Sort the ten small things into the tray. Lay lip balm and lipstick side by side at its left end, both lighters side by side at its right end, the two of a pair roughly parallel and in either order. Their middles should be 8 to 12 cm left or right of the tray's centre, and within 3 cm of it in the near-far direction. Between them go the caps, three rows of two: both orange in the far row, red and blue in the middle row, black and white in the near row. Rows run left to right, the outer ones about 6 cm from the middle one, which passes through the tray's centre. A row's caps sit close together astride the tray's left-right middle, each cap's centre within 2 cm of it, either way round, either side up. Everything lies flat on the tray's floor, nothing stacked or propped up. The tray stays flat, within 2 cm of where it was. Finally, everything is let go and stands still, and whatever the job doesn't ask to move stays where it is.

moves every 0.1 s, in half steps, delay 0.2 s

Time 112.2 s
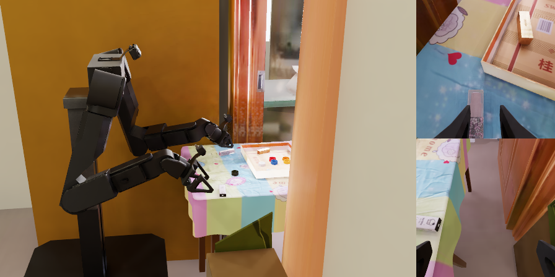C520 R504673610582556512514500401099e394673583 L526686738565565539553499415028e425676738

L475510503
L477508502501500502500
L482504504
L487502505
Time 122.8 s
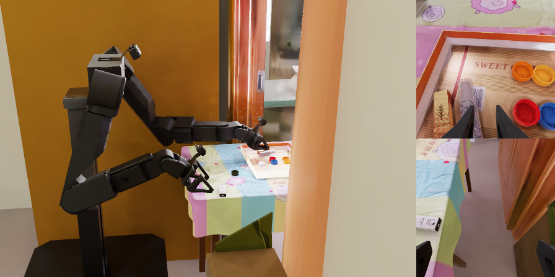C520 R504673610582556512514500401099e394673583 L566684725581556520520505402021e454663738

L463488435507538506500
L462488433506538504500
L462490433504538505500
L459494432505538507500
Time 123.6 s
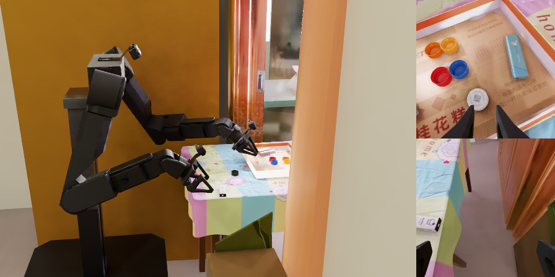C520 R504673610582556512514500401099e394673583 L551682699575563481467511406021e448663747

L464498439507536506500
L465494436507536506500
L469488435506538504500
L470488437506538504500
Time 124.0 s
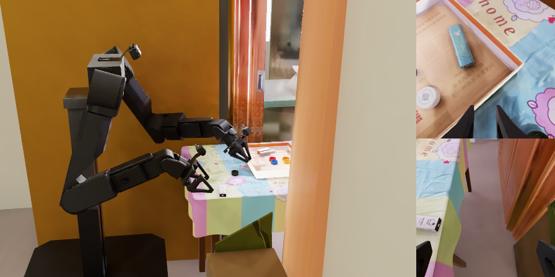C520 R504673610582556512514500401099e394673583 L541685686562570465443510419021e449662749

L469492441508536504500
L469496439506536504500
L468498437507536506500
L470502437507536506500
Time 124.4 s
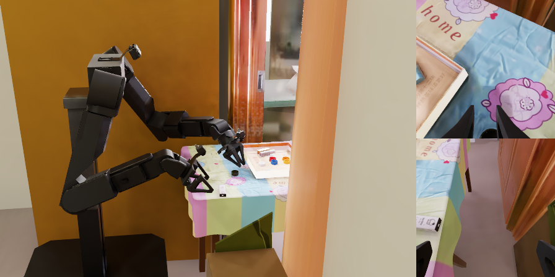C520 R504673610582556512514500401099e394673583 L533684673548573451422509438021e453659748

L471504430505536509500
L470506426505538509500
L471504428507538506500
L488504457506520504500
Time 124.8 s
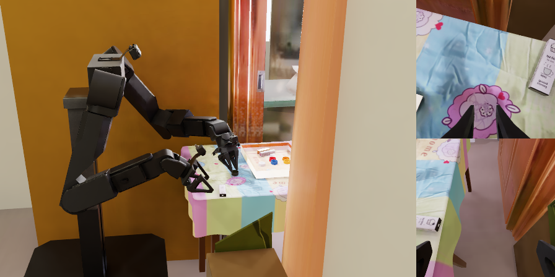C520 R504673610582556512514500401099e394673583 L525685661529577443408506461021e458656746

L490506461504516505500
L483506460504522505500
L483504455504524505500
L494498468503514503500
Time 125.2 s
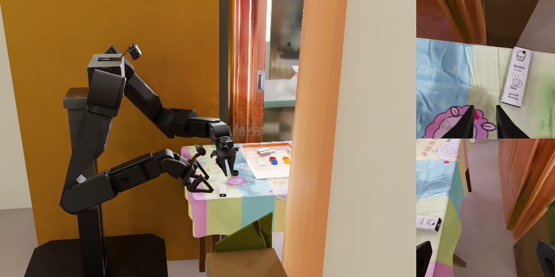C520 R504673610582556512514500401099e394673583 L520687654517579442403504476021e463653742

L500504477504510500500
L495506476503512501500
L494504472503512503500
L497500475503510501500
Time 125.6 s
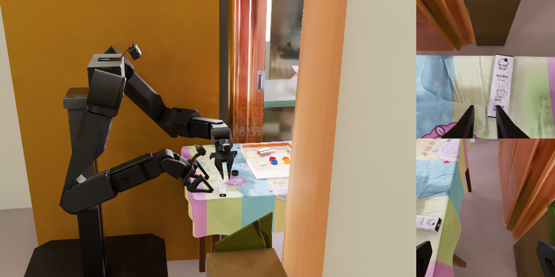C520 R504673610582556512514500401099e394673583 L518688649510581442401502486021e467651738

L499500479503508501500
L499502481503508501500
L498500477503508501500
L498500477503508501500
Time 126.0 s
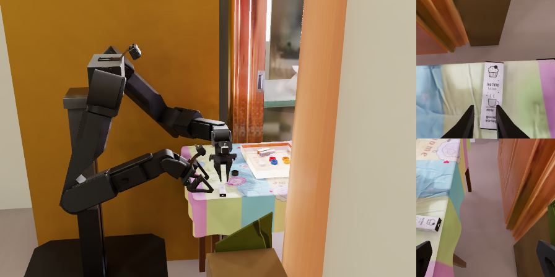C520 R504673610582556512514500401099e394673583 L516689646505581442400500492021e469650736

L499498481500506500500
L505498490
L506496493
L506496493
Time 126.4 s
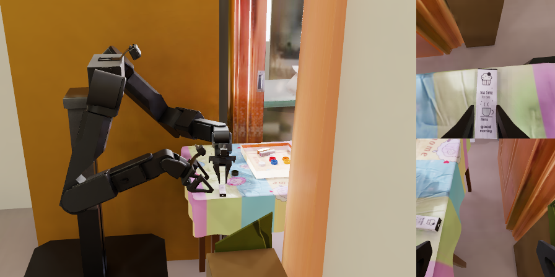C520 R504673610582556512514500401099e394673583 L515689644503581442400500495021e470650734

L506496493
L506496493
L504496494
L500498496
hold
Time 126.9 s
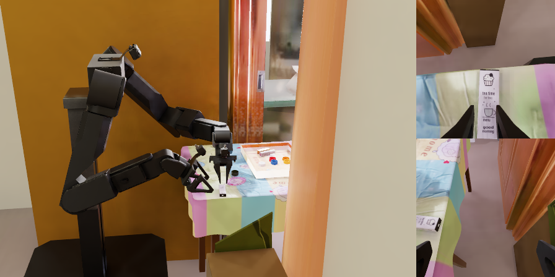C520 R504673610582556512514500401099e394673583 L516688644503581442400500495021e470649734

hold
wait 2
L497510497500502500522
L495520493500504500522
L496518495503502501513
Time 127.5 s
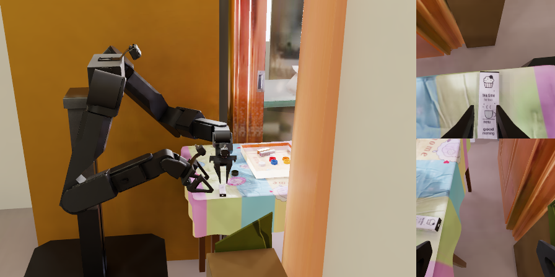C520 R504673610582556512514500401099e394673583 L516689643502581442400500496030e470649733

L499516496
L500516494
L500520496
L496520495
